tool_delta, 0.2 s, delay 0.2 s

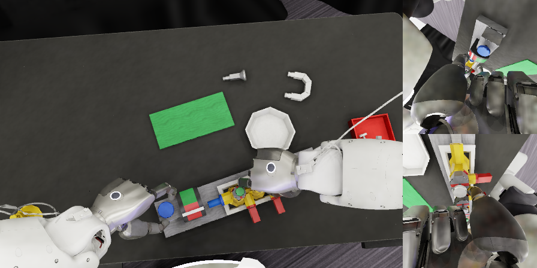R 132 868 104, 0 100 0, 90 0 -44, 30, tips -50 -79 199, -47 -117 198, -28 -76 99, -8 -78 92, 10 -84 81. L -75 834 46, 49 86 -10, 20 0 98, 42, tips -47 74 201, -45 125 201, -19 77 101, 2 79 94, 19 86 84. Camera 956, 0 97 25, 100 0 0

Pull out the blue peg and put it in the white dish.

R500500470500500500470 L500500500500500500502t500500500i500500500
